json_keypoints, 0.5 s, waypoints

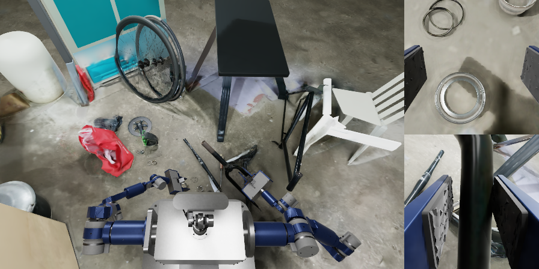R 397 -253 312, 80 46 -39, 60 -65 46, 27. L 413 91 46, 18 -57 -80, -95 -30 0, 69. Camera -142 3 1584, 53 -1 -85, 1 -100 2
{"right": {"points": [301.8, -307.9, 359.1, 383.3, -237.3, 301.5, 411.4, -267.7, 322.9]}, "left": {"points": [391.4, 159.0, 142.3, 370.2, 77.0, 46.3, 455.2, 104.0, 46.0]}}

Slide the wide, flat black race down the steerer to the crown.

{"right": {"points": [301.7, -306.9, 360.7, 391.0, -246.1, 307.6, 403.1, -259.1, 316.8]}, "left": {"points": [395.6, 176.4, 140.0, 377.2, 94.8, 44.2, 457.2, 120.6, 43.9]}}
